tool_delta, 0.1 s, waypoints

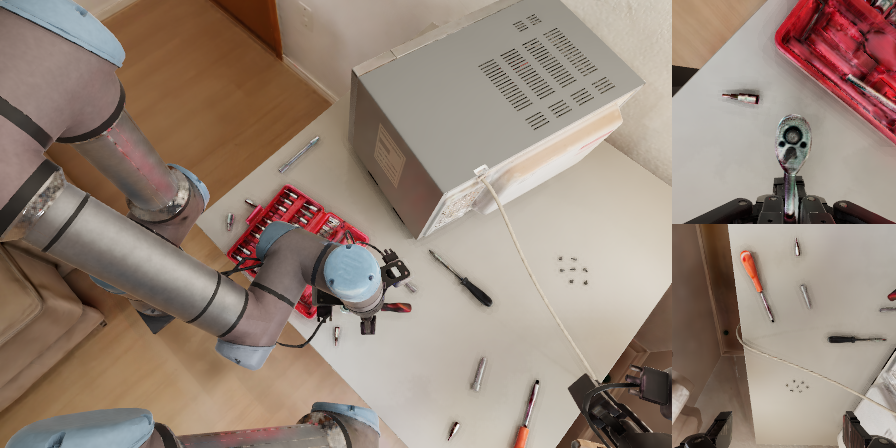R 329 508 -42, 37 87 32, -68 3 73, 87. L 73 854 141, 17 98 0, -1 0 100, 10. Camera 928, 0 93 36, 100 0 0

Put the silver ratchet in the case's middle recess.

L568590488489501441490
